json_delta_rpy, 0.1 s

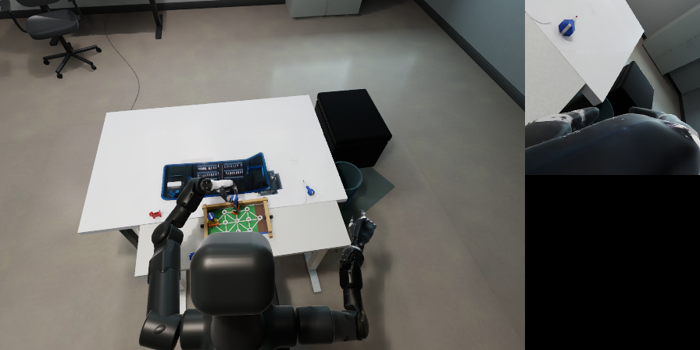R 453 -498 139, 92 14 -36, 37 -55 74, 29, tips -33 87 168, -36 138 179, -33 94 115, -52 94 112, -70 99 108. L 547 43 135, -40 -54 -74, 91 -35 -24, 31, tips 3 88 164, 5 143 177, 14 99 111, 32 102 111, 50 107 111. Camera -87 -48 1237, 57 -3 -82, -3 -100 2

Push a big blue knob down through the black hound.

{"right": {"grip": 0.40}, "left": {"position": {"x": -0.5, "y": 0.2, "z": -4.8}, "grip": 0.26}}
